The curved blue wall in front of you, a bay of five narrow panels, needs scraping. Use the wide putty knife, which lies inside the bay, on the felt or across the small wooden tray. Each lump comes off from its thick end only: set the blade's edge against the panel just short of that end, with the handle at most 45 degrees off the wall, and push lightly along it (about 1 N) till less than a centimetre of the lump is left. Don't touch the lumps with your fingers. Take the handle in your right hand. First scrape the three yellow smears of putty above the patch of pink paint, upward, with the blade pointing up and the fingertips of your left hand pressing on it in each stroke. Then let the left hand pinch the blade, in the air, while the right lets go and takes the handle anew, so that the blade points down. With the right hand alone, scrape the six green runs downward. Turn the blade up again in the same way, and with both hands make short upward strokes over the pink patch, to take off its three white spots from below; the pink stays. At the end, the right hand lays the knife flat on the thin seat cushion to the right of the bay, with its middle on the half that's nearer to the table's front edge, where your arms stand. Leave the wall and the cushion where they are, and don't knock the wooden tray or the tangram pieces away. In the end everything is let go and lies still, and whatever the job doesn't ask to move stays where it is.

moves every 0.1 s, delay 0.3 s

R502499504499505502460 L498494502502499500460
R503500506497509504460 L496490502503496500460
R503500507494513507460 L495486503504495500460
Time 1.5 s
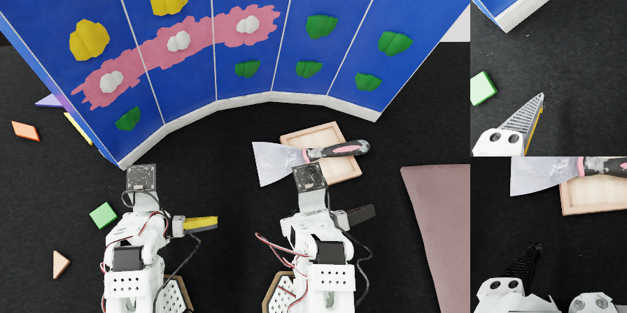C565 R534634285501587550597488519111 L474635286496584555600502504110

R504501509493516508463 L494485503503495500460
R504501510492516508475 L494484503503495500460
R504501510492516507487 L494484504504495499460
R504500510494516507500 L494484504504495499460
R505501510494516507500 L494484504503495500473
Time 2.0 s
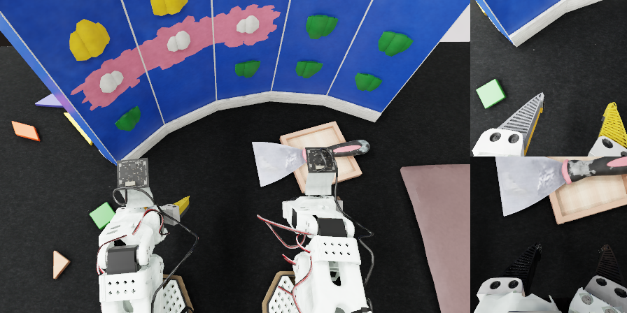C565 R535633291502589545600499497046 L472627288493578562600502509040

R505501510493517506500 L494484504503495500490
R505501509493517506500 L494484503504495500500
R505500509493517506500 L493484503504495500500
R505501509493517506500 L493484503504494500500
R505501510494516506500 L493484503503495500500
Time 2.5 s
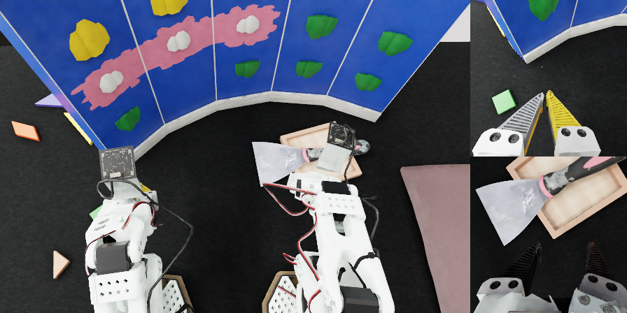C565 R537632297503593537594510468044 L470618291489571569599502514000

R506501509493517505500 L493484504503495500500
R506500509493517505500 L493485504503495500500
R506500510494517505500 L493485503504495500500
R506500510495517505500 L492484503504494500500
R506501509494517505500 L492484503504494500500
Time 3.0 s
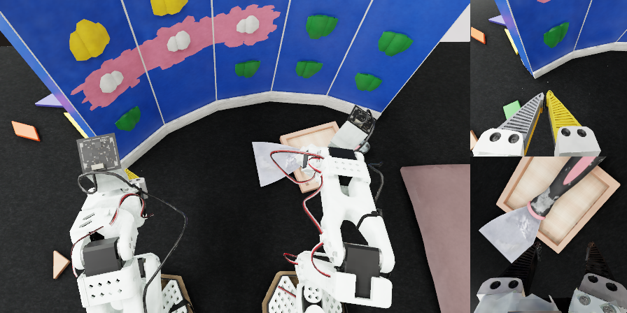C565 R540631303503596528578515439044 L467608293483565574598502520000

R506501509494517505500 L492484504504495500500
R507501510494518504500 L492484504504495500500
R507501510494518504500 L492484503504495500500
R507501509493517504500 L492484503504495500500
R506501508494515503500 L492486503503495500500
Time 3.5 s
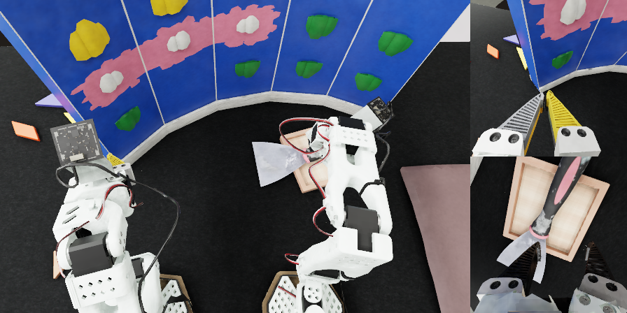C565 R543629310503598520554515417044 L464599295477557579596502526000

R505501507495513503500 L493489503502495499500
R504502505495511502500 L494491502502496499500
R503502502497506501500 L495497501500497499500
R503502501497505501500 L496498501500497499500
R502502501497506501500 L496497501500497499500
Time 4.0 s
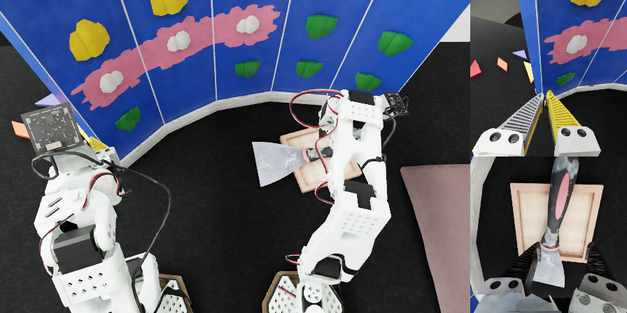C565 R546628315502599513530511405044 L461591297472550582595501531000

R502503502496507502500 L495495501501497500500
R503502502496507502500 L495496501501497499500
R503502503497507501500 L495496501501497499500
R502502501497505501500 L496498501
R501503499498502501500 L497500500
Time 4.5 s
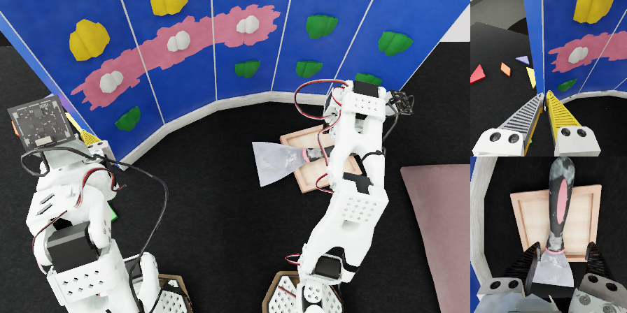C565 R547628317501600510520509402044 L460588297470547583594501533000

R500503498 L497502500
R500502498 L498503500
R500502498 L498504500
R500502499 L498504500498498498500
L498502500
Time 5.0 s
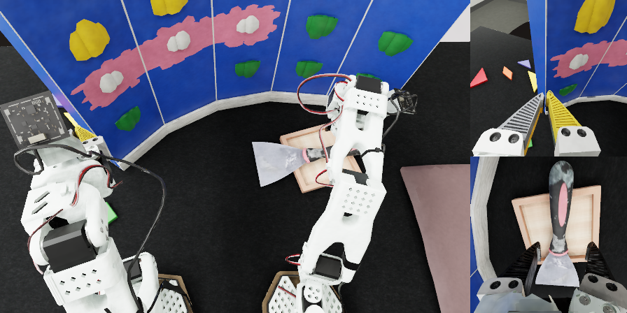C565 R548628317501600509516509402044 L460586298469546583594501534000

hold
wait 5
R501510499498500500500
R501518498
R501520497497500501500
R501514498
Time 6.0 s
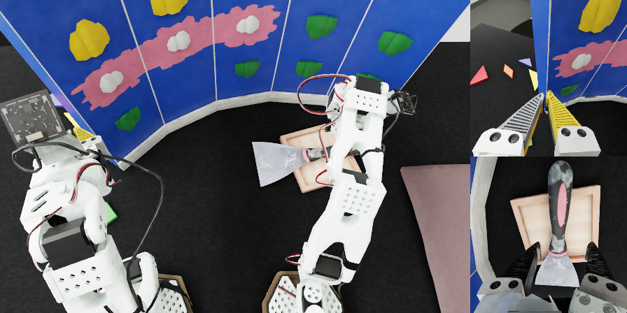C565 R548629317501600508515508401044 L459587298468547583593500536000

R501512499
R501510499
R500509498499499500500
R500508499
R500508499
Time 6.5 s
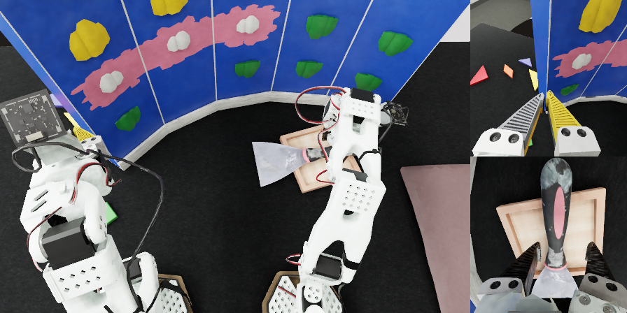C565 R548637316500600505514505401044 L459587298468547582593500536000

R501507499
R501507498
R500504499499499500460
R500502500499499500460
R500500500500499500468
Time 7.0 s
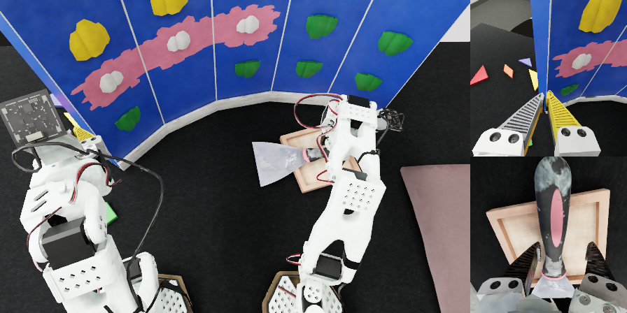C565 R548641316500600504514504401044 L459587298468547582593500536000

R500500499500499500481
R500500500500499500481
R500499501500499500481
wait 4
R496488500501495500490
R492475500501491499490
R491473501504486499490
R491476505508482497490
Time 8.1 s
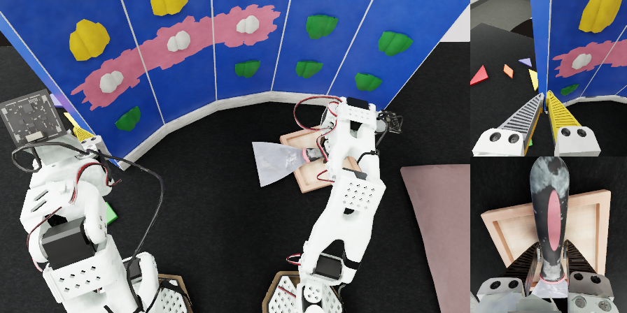C565 R548641315499600502516502401020 L459587298468547582593500536000

R489482503508481497490
R489487501507481498490
R489487502507481497490
R489488502506481497490
R489489502507481497490
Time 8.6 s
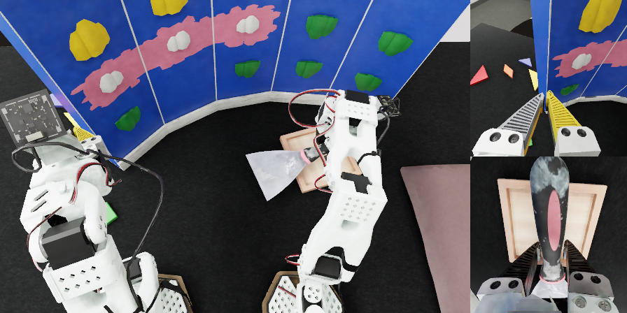C565 R544633313500600505543504410020 L459587298468547582593500536000

R490490502507480497490
R490490502507480497490
R489490502507481497490
R489490502507481497490
R489490502507481497490
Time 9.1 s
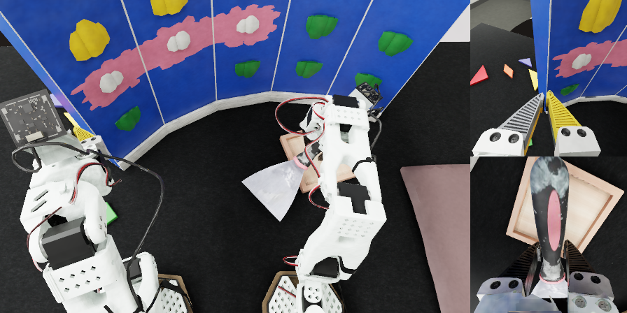C565 R540630312501599512572508431020 L459587298468547582593500536000

R490491501507481497490 L502501499499501500500
R490491501507480497490 L504501499498502499500
R489491501506481497490 L504499499
R489491502507481497490 L505498498499503500500
R489491502507481497490 L505498499499503500500
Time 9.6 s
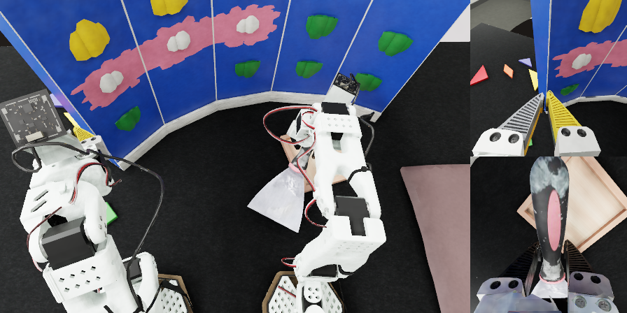C565 R536627311500598518591507460020 L459587298468547582593500536000

R490491502507481496490 L505498499499503500500
R490491501507481496490 L505498499498503500500
R490492501507481496490 L505498500498503500500
R489492501508481496490 L505498500499503500500
R489492501507481496490 L505498500499503500500
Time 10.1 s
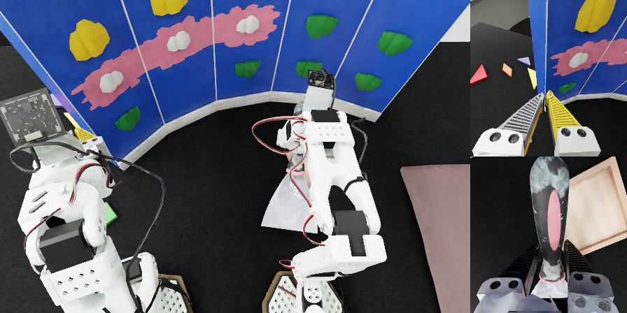C565 R532625310499597524600503493020 L460586297470549582594500534000

R490491501507481496490 L505498500499503500500
R490491501508481496490 L504498500499503500500
R489491501508481496490 L504499500498503500500
R489492501508482496490 L505499500498503500500
R489491501508482496490 L505499501499503500500
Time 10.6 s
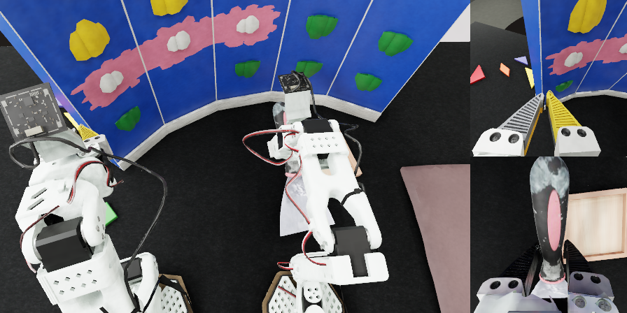C565 R528623310496595531596495527020 L462584297473550582595500531000

R489491501508481495490 L504498501499503500500
R489492501508481495490 L504499501498503500500
R490492501508482496490 L504499501499503500500
R490491501508482495490 L504499500499503500500
R489491501509482495490 L505499500499503500500
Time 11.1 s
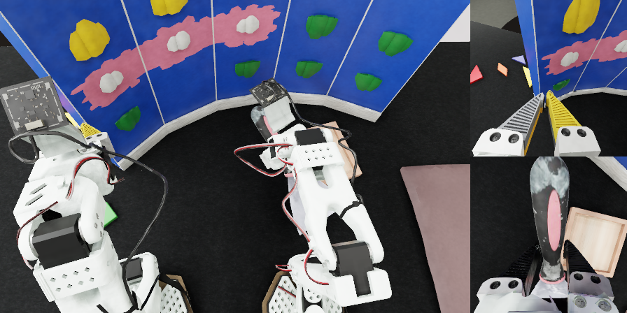C565 R523622309493593536581484556020 L463584297475551582596500529000

R489492500508483496490 L504499501499503500500
R490492500508484496490 L504500502499503500500
R492493501507488497490 L504500501499503500500
R492492501507489497490 L504500501499503500500
R491492501507487497490 L503499501
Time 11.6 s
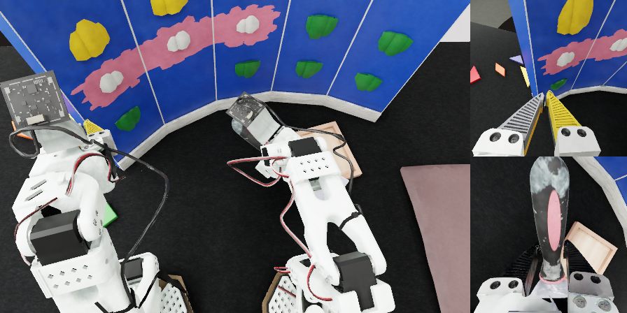C565 R520620308489590541558472576020 L464583297477552582596500527000

R492492502507488497490 L503500501
R495494502505494499490 L503500500
R497495502504498501490 L502500500
R497495501504499501490 L502501500
R497495501503499501490 L502501500
